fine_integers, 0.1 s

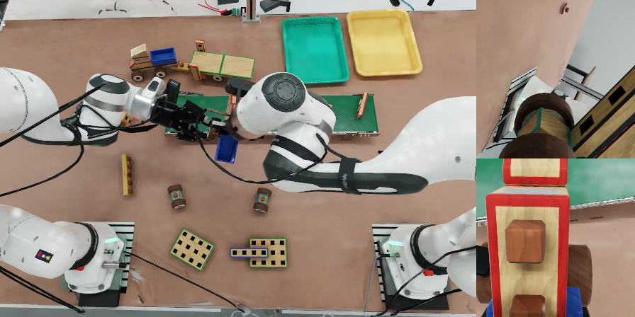R 285 60 299, 19 32 -93, -10 -93 -34, 53. L 316 120 256, -30 -92 -25, 36 -35 87, 52. Camera -22 4 1024, 31 4 -95, 1 -100 -4
28468,6009,29878,-27857,1857,-2442,5252,31630,12048,25581,18511,1401,-5441,5170

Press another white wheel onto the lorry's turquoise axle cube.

28468,6009,29878,-27850,1856,-2440,1219,31685,11970,25597,18489,1462,-5431,1204
